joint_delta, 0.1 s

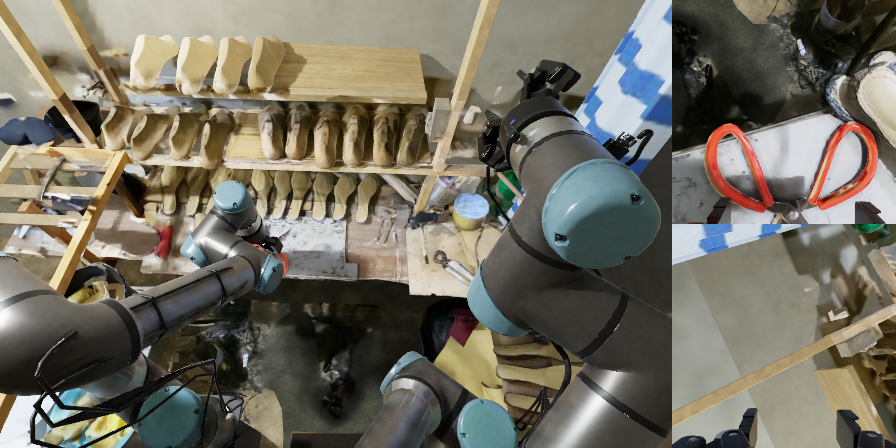R joints 54 -136 100 -121 -61 -75, 372 -252 690, 93 -8 -35, -28 47 -84, 59. L joints 61 -88 129 -139 -86 -10, 464 223 87, 16 0 -99, 32 95 5, 88. Camera -91 -33 1047, 56 4 -83, 4 -100 -1

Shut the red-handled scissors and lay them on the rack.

R500500500500500500501 L505509494504494504500
